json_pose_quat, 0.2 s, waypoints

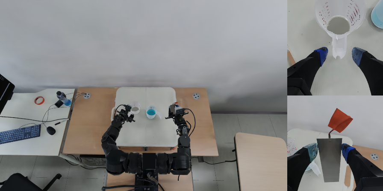R 420 -179 245, 94 26 -20, 27 -96 -1, 44. L 426 145 76, 55 -32 -77, -50 -87 0, 46. Camera -112 6 1365, 48 2 -88, 2 -100 -1
{"right": {"position": [0.420, -0.179, 0.245], "rotation": [0.087, -0.769, -0.103, -0.625], "gripper": 0.044}, "left": {"position": [0.426, 0.145, 0.076], "rotation": [0.088, 0.908, -0.243, 0.329], "gripper": 0.046}}

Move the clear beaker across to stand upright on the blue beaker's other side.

{"right": {"position": [0.420, -0.178, 0.245], "gripper": 0.031}, "left": {"position": [0.425, 0.145, 0.076], "rotation": [0.087, 0.908, -0.243, 0.328], "gripper": 0.051}}
